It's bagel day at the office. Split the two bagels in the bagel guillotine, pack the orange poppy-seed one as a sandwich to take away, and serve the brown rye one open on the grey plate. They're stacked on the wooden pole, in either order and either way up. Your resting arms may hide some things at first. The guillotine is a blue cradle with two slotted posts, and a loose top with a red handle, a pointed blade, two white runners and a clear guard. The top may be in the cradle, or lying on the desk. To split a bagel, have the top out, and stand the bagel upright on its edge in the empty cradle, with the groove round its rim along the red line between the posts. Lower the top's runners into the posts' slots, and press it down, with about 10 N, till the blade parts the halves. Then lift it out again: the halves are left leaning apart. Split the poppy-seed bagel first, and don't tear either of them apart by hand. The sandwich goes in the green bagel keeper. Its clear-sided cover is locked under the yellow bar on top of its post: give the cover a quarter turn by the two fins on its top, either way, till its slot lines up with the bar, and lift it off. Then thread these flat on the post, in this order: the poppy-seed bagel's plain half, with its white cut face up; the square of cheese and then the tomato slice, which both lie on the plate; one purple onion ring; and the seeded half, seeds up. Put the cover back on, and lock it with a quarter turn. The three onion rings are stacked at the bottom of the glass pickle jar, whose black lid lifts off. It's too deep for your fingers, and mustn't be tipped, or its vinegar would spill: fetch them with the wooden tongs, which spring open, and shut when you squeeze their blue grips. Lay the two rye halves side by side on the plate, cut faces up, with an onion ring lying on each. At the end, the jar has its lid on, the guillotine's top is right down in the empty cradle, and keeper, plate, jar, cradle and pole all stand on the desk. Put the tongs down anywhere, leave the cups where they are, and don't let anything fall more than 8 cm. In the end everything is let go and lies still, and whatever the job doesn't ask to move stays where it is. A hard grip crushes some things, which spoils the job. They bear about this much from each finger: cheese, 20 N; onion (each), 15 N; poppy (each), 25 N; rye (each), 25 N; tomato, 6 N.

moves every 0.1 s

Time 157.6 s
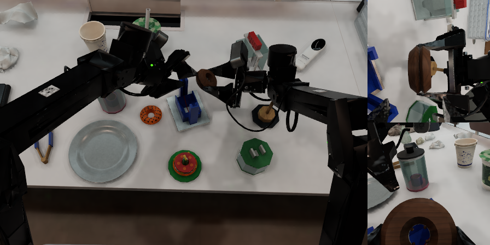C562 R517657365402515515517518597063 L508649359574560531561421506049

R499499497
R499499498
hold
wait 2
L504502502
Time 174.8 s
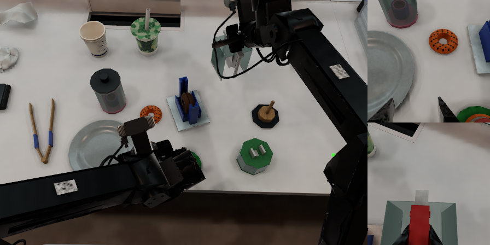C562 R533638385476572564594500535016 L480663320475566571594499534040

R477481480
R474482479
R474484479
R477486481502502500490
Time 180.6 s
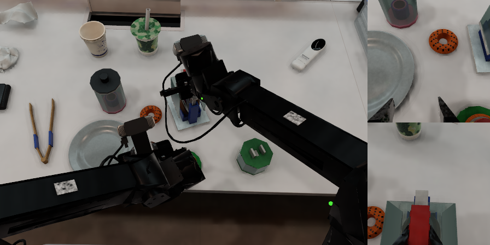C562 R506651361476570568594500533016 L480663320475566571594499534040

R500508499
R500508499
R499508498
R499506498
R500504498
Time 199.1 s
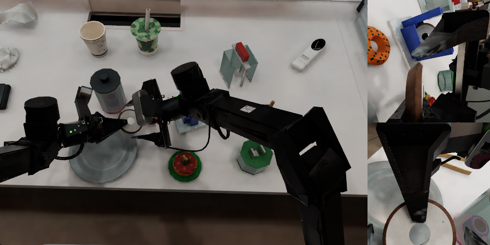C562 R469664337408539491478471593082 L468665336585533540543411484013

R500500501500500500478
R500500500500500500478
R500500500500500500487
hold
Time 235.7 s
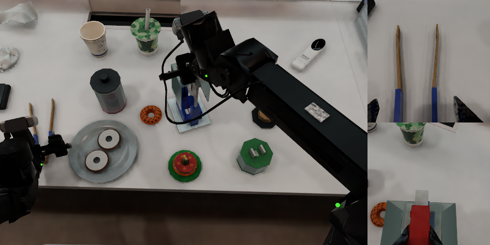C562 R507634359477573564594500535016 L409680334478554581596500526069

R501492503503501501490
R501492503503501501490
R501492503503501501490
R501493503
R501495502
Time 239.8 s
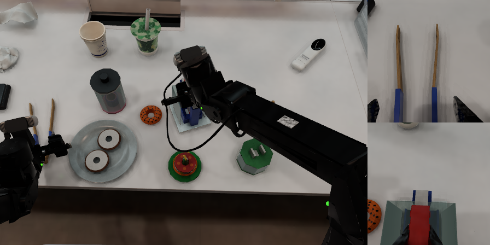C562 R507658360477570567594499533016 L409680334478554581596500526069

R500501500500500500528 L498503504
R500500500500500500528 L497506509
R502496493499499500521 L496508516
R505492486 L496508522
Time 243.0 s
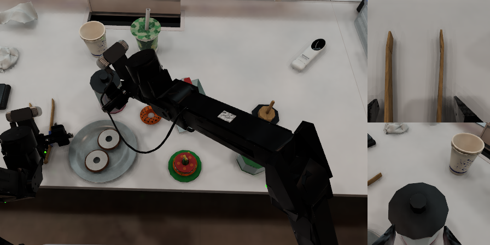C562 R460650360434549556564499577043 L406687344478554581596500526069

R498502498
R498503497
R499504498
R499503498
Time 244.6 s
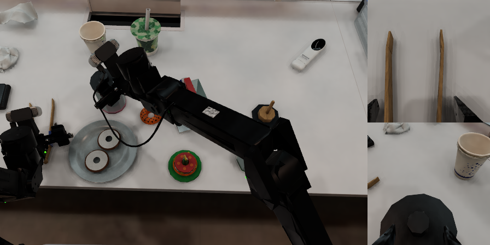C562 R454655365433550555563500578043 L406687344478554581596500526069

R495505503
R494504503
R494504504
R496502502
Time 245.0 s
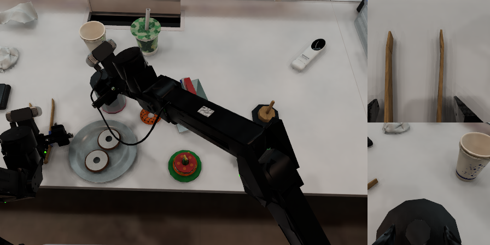C562 R451657366433550555563500578043 L406687344478554581596500526069

R499501501
hold
hold
hold
hold
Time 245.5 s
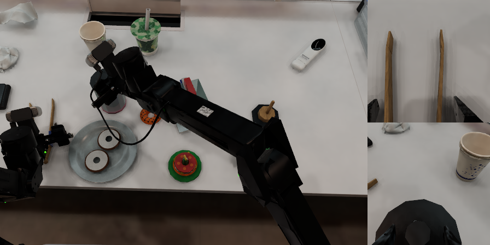C562 R451657366433550554563500578043 L406687344478554581596500526069

R500500500501501500469 L500500500500500500462
R500501500501500500469 L500500500500500500462
R500500500501500500481 L500500500500500500476
R500500500500500500493 L500500500500500500494
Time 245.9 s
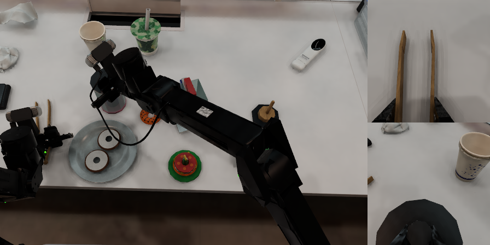C562 R451657366433550555563500577020 L406687344478554581596500526033

R500495500500500500492 L500493500
R500491500500500500492 L500485500
R500485499 L501477500499499497500
R500480500 L501474500498499494500
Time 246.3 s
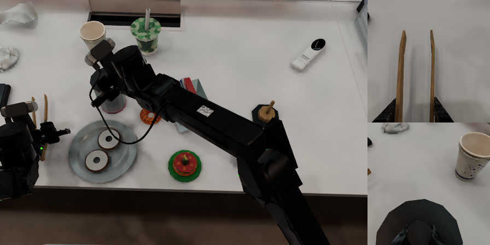C562 R451656366434551555563500577020 L406679344478553582596499527033

R504476500 L503476499496498487500
R507472499 L505480499495496481500
R519472500 L507484499494496480500
R530474500 L508487500494496482500
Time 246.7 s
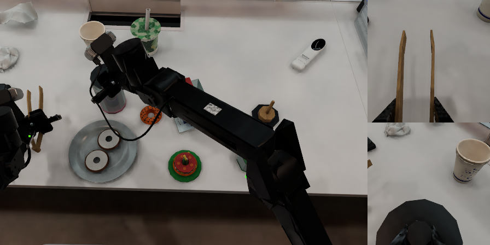C562 R453651365433551554563500578020 L407671345485558580594483530033

R534480502 L507489500494496485500
R535485503 L507489500495496486500
R535489501 L508488501495495486500
R535490499502499502490 L509488502495495486500
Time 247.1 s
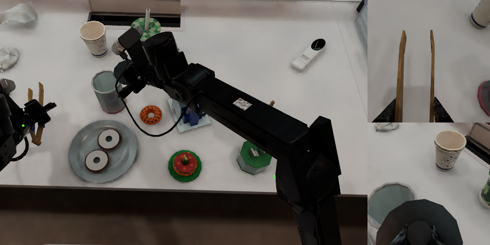C562 R468648367435552555564500576020 L409666346492564576588468536033

R535490500503499502490 L509487502495495486500
R536490500503499502490 L510488502495495486500
R536491501503499502490 L511488502495495486500
R536492500502499501490 L512488502494495486500
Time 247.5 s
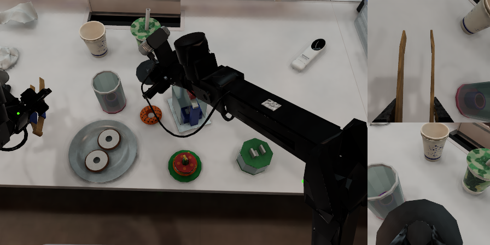C562 R484647366435552555565500576020 L413660348499569572578455544033

R536493500502498501490 L512489503493495486500
R536493500502498501490 L511491502493495487500
R536493500503499501490 L511491502493494487500
R536492499503499501490 L512491502493494487500
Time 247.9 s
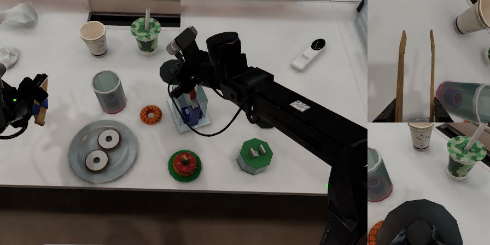C562 R499647367435552556565500576020 L417655349506573568567446552033

R535491499502498501490 L512490503493494487500
R521492499502498502490 L514489504491493485500
R507494498 L517487505490492483500
R497496497 L519487504488491482500
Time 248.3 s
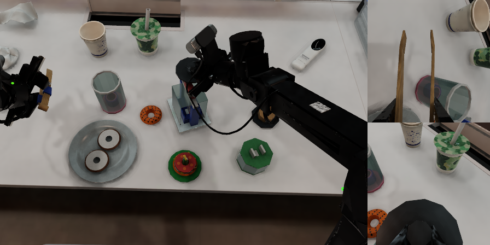C562 R507646368435551556565500576020 L421650352512576563554441561033

R497495498 L519488503488490482500
R498495499 L519489503487489483500
R498495499 L519489504487489483500
R499495499 L519488504486489484500
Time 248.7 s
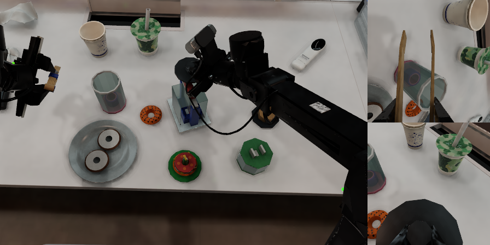C562 R507646367434550556564500577020 L428644355522581554530441575033

R499497500 L519489504486489484500
L520490503485489485500
L520491503485488485500
L520491503484488485500
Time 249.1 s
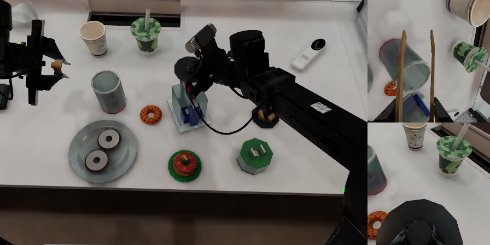C562 R506645367433549556564500577020 L435639359530583546509450586033

L520491503484488486500
L521492503483488486500
L521493502483488487500
L521494502483488487500
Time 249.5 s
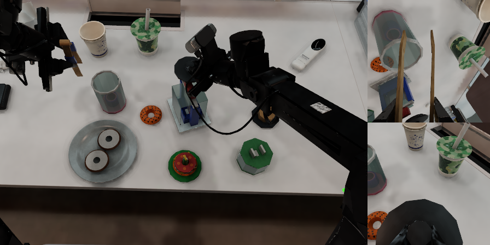C562 R506645367433549556564500577020 L442635363538585537489465593033

L521495502483488488500
L514498500487492492500
L513500499488492493500
L513500499488492494500
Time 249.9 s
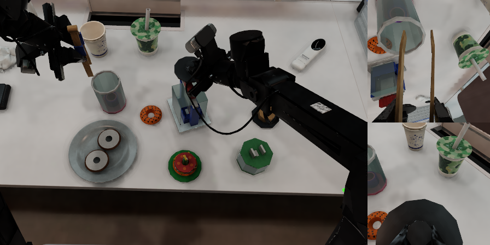C562 R506645367433549556564500577020 L447633365543585530475479595033

L514500500489493494500
L511502498491495495500
L507504497492495496500
L506505497492495496500
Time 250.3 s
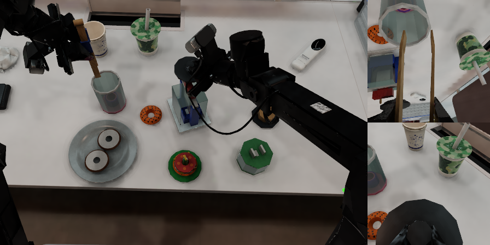C562 R506645367433549556564500577020 L450634366546585526468488594033

L507507498491495495500
L508507498491495495500
L507507498491495495500
L506504497493497497500
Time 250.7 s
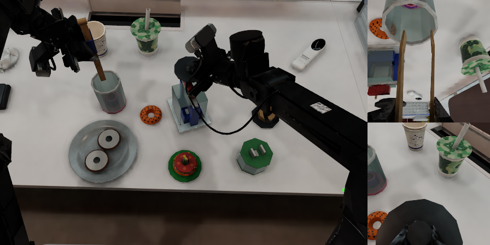C562 R506645367433549556564500577020 L452636367548585523462497593033

L504502496495499498500
L503501495497500499500
L502501496
L502501496
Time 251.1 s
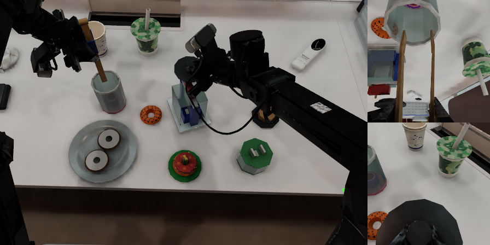C562 R506645367433549556564500577020 L452636367548585521462498592033

L502500496
L502500497
L501500498
hold
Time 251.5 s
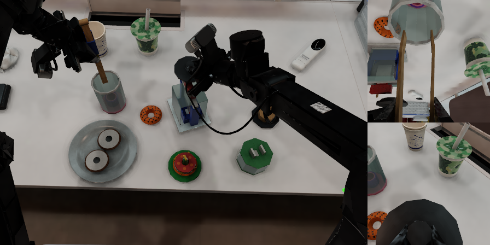C562 R506645367433549556564500577020 L453636366549585520462500592033

hold
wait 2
L500503500499499499500
L500506500498498499500
L500513500
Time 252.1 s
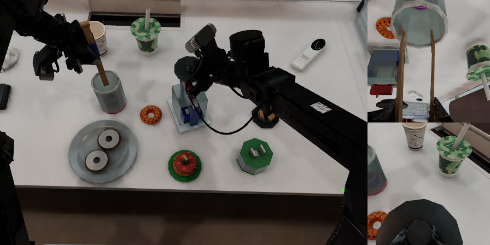C562 R506645367433549556564500577020 L453639366550585518461503592033

L500517501
L499522503
L499522503
L500520503
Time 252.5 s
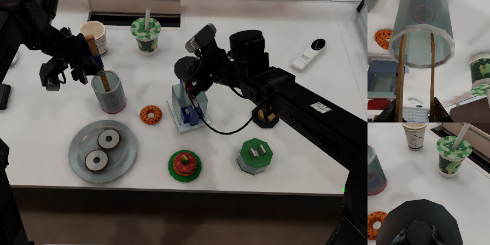C562 R506645367433549556564500577020 L453647365550585517460504592033

L500509503503500500500
L500507503
L500507502
L499509502
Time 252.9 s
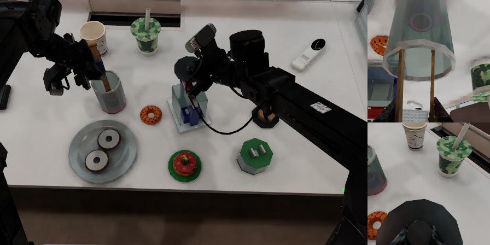C562 R506645367433549556564500577020 L453653365550585518460503592033

L499507502
L499505501
L500504501
L500504501
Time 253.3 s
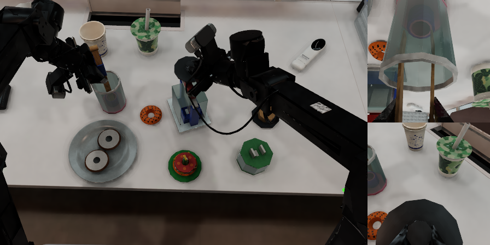C562 R506645367433549556564500577020 L453656365550585518460503592033

L499505501
L499503501
hold
L500497501
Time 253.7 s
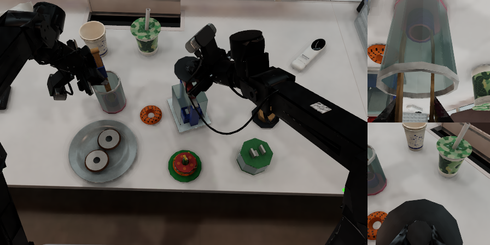C562 R506645367433549556564500577020 L453658366550585519460503592033

L499497501
L499497501
L499498501
hold
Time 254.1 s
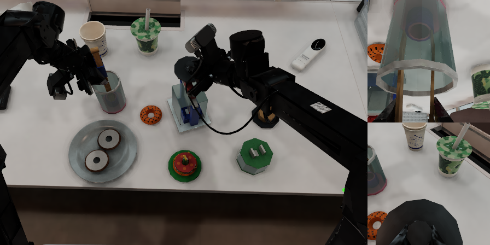C562 R506645367433549556564500577020 L453657366550585519460502592033

hold
L500500500500500500511
L500501500500500500511
L500504500500500500506
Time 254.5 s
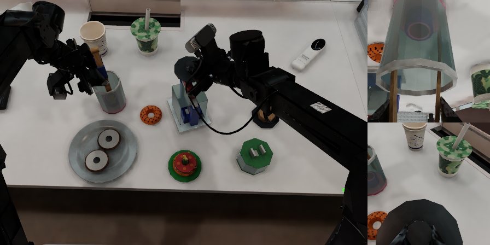C562 R506645367433549556564500577020 L453657366550585520460502592044

L500507500
L500508500
L500505501
L500502501
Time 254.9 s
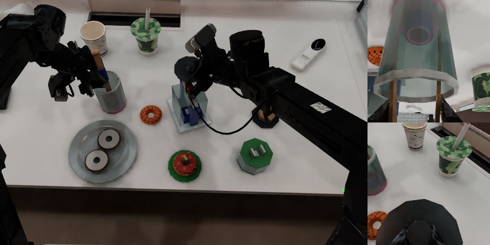C562 R506645367433549556564500577020 L453659366550585520460502592044

hold
hold
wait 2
L500501500500500500487
L500501500500500500487
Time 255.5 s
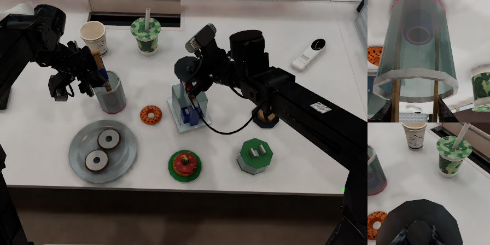C562 R506645367433549556564500577020 L453659366550584520460502592038

L500501499500500500492
L500501499500500500495
L500501500500500500495
hold
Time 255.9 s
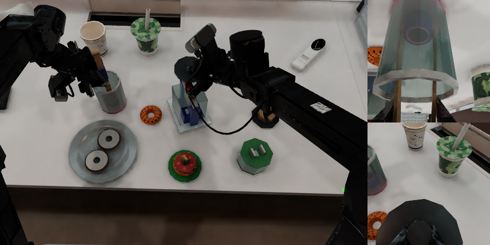C562 R506645367433549556564500577020 L453659366550584520460502592036

L500501500500500500506
L500500500
L500487499
L499473499
L499462499
L499461497
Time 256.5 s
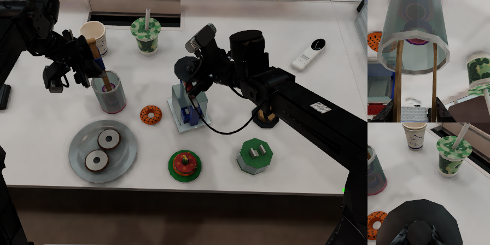C562 R506645367433549556564500577020 L453650367550584521460500592036

L499462496
L499461495
L500475495
L501491493497500500500
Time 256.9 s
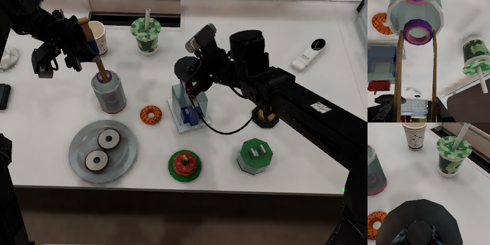C562 R506645367433549556564500577020 L453635366550584522460500592036

L505494492
L509488491
L518487483
L524490475
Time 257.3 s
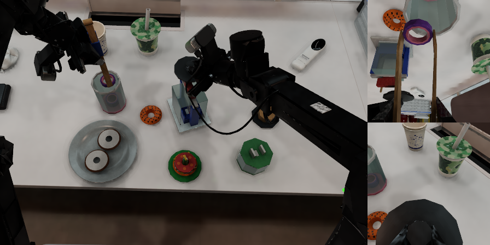C562 R506645367433549556564500577020 L458633361550585519461503592036

L525489476
L525492478
L526497477
L525498478
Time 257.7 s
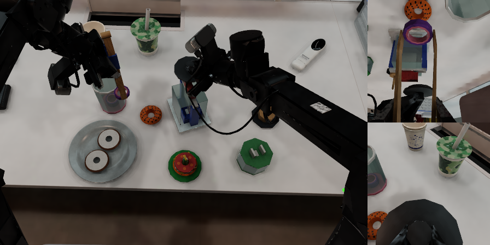C562 R506645367433549556564500577020 L467632352550585518461503592036

L526497478
L525499478
L525500479
L525501479
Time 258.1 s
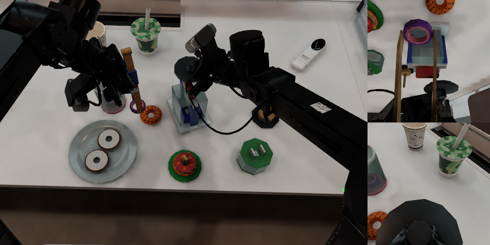C562 R506645367433549556564500577020 L478632342550585518462502592036

L526503478
L525502479
L525503479
L525505479
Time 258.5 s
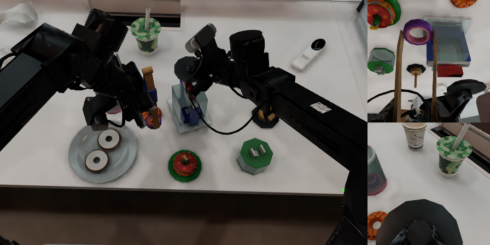C562 R506645367433549556564500577020 L488635333549585518462502592036

L525505479501499499500
L525506480
L525507481
L523507482
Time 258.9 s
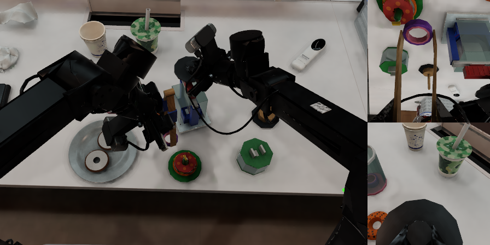C562 R506645367433549556564500577020 L497638325550585518463503593036

L515504489
L510505494
L509507496
L510508495
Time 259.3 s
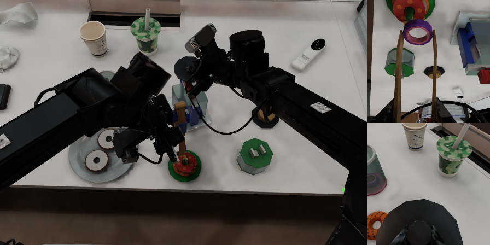C562 R506645367433549556564500577020 L502642320549585518462502592036

L508505496
L506503497
L505502498
L506502498
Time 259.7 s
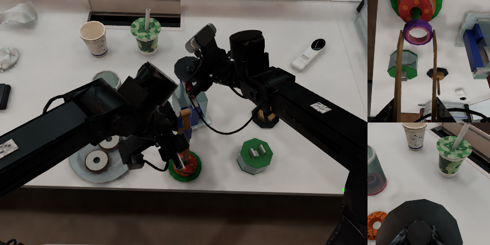C562 R506645367433549556564500577020 L504645318549585518462502592036

L505502498
L505503498
L504501499
L503499501
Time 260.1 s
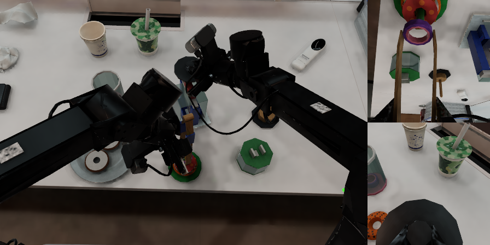C562 R506645367433549556564500577020 L506646317550585518462502592036

L502498502
L501498502
L501498502
L500498502
L500498501
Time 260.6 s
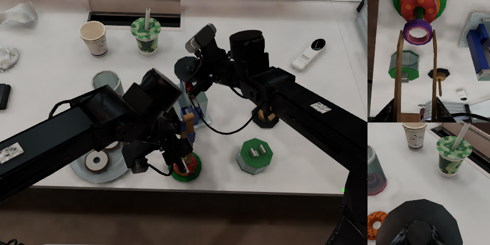C562 R506645367433549556564500577020 L506646317550585519461502592036

L500498501
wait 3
L500501500500499499500
L500503500500498498500
L500508500
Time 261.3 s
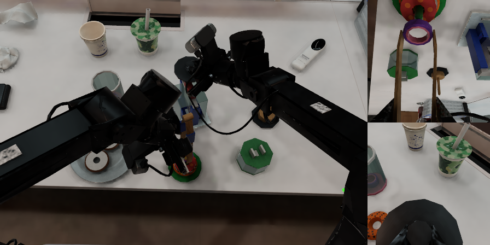C562 R506645367433549556564500577020 L506647317551584520460502592036

L500511500
L500514500
L500515500
L500513500
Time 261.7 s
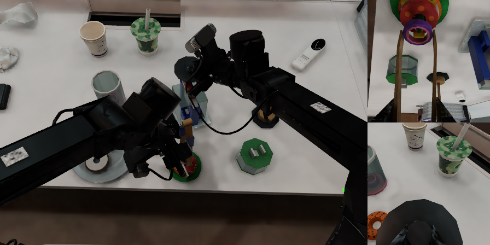C562 R506645367433549556564500577020 L506652317551584520460502591036

L501508501
L500507501
L500508500
L500510500
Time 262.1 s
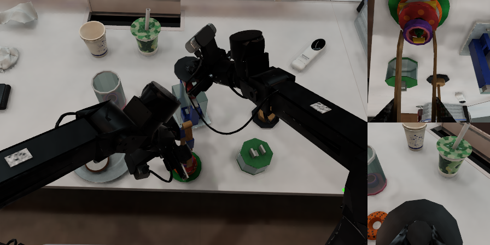C562 R506645367433549556564500577020 L506654317551583521460502591036

L500510501
L500511500
L499510500
L499506500
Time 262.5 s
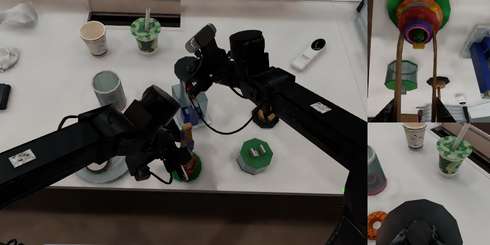C562 R506645367433549556564500577020 L506656317551583521460502591036

L500504500
L500504500
L499504500
L499504500
L500503500
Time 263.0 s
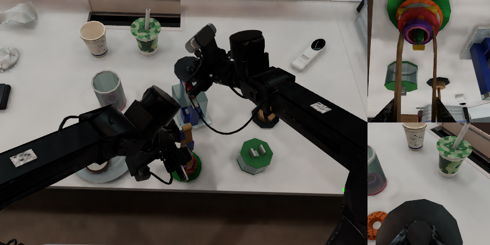C562 R506645367433549556564500577020 L506656317551583521460502591036

hold
hold
hold
hold
L500500500501500500514
